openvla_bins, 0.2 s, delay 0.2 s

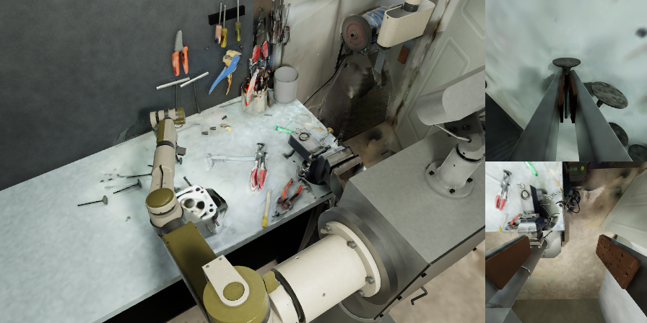R 438 -291 1060, 1 65 76, 88 -38 31, 84. L -256 -5 1344, 2 40 92, -6 92 -40, 5. Camera 1069, 0 -62 -78

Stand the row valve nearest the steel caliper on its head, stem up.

128 128 128 128 128 128 255 139 126 128 132 129 111 11
